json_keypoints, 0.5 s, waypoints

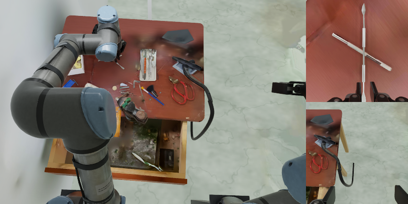R 368 -371 425, 49 0 -87, -1 -100 -1, 88. L 684 208 47, 3 4 -100, 76 -64 0, 17. Camera 74 8 1012, 37 1 -93, 3 -100 0
{"right": {"points": [309.5, -370.8, 530.1, 368.7, -316.7, 425.9, 367.8, -424.3, 425.0]}, "left": {"points": [680.7, 202.7, 167.2, 698.6, 195.9, 47.3, 670.4, 219.7, 47.4]}}

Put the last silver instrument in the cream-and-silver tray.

{"left": {"points": [691.5, 215.5, 133.9, 709.8, 210.0, 14.0, 681.9, 233.4, 14.2]}}
